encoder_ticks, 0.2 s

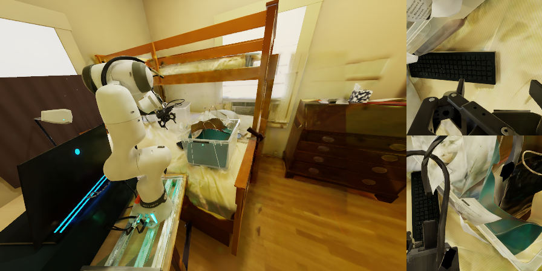R joints 111 1 -10 -124 -27 130 -9, 572 41 273, 20 -31 -93, -55 75 -37, 88. Camera -380 -303 661, 88 7 -46, 3 -100 -8
3311,2057,1930,642,1743,3522,1940,88

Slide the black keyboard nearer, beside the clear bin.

3334,2149,1930,599,1491,3657,2174,88
